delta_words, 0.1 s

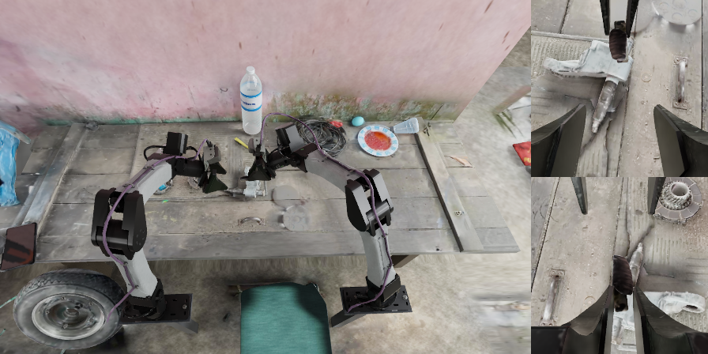R -39 842 551, -91 39 -11, -12 2 99, 17. L -130 839 536, 90 41 13, 16 -4 -99, 62. Camera 977, 1 84 54, 100 -1 0

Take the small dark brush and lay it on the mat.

R close 17 L right 8 up 18 tipaway 2 cw 3 tipright 4 open 1
